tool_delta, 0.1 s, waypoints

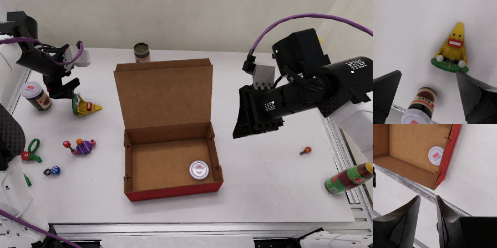R 144 465 257, -48 84 24, 86 40 33, 24. L -353 589 488, 40 86 31, 32 18 -93, 86. Camera 702, 3 86 51, 100 -4 0

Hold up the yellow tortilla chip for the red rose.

R507498484502512512499 L476523505478493509499
